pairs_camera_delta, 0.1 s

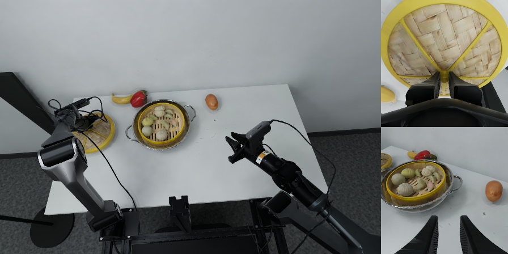R 144 37 730, -56 -44 70, 79 -52 31, 20. L -479 2 968, -15 22 96, -86 46 -24, 13. Camera 914, -2 -49 -87

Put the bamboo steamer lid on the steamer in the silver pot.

R: grip=+1 | L: position x=-1 y=-1 z=-2 rotation rx=+0.2 ry=+0.0 rz=-0.1 grip=-13
